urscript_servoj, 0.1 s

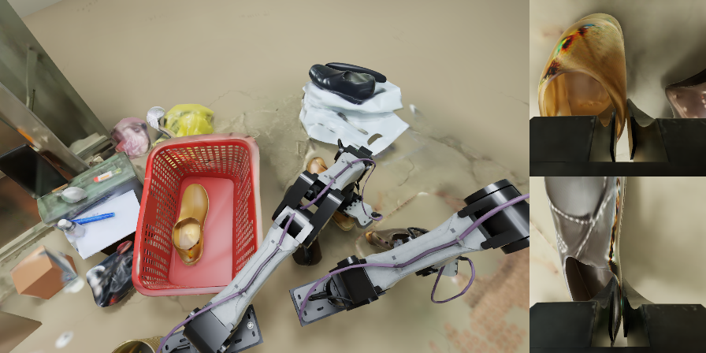R joints -89 132 27 40 -9 35, 50 -423 31, 16 -43 -89, -82 44 -36, 6. L joints -60 170 141 -68 14 102, 244 -286 51, -27 -1 -96, -31 95 7, 10. Camera -18 35 895, 46 -16 -88, -33 -95 0
servoj([-1.5487, 2.3003, 0.4799, 0.7068, -0.1510, 0.6110]) # right
rq_move(236) # right
servoj([-1.0458, 2.9621, 2.4560, -1.1939, 0.2418, 1.7794]) # left
rq_move(225) # left

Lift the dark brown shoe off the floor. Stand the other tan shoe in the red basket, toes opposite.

servoj([-1.5482, 2.2693, 0.4660, 0.6510, -0.1470, 0.5994]) # right
rq_move(255) # right
servoj([-1.0447, 2.9341, 2.4552, -1.2206, 0.2399, 1.7893]) # left
rq_move(255) # left
